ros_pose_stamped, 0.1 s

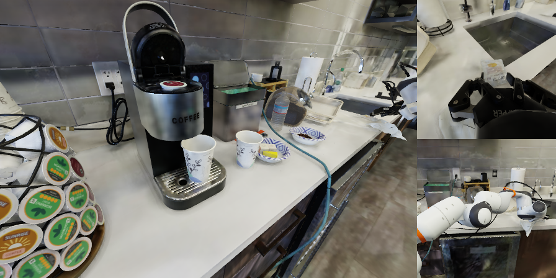R 563 -761 37, 67 -40 -62, -53 -85 -3, 67. Camera 333 618 379, 72 -49 -50, -55 -84 3
pose: {position: {x: 0.5625, y: -0.7608, z: 0.0374}, orientation: {x: 0.864, y: -0.254, z: 0.420, w: 0.109}}
gripper: {position: 0.0673}

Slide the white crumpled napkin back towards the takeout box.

pose: {position: {x: 0.5701, y: -0.7634, z: 0.0588}, orientation: {x: 0.851, y: -0.198, z: 0.475, w: 0.106}}
gripper: {position: 0.0881}
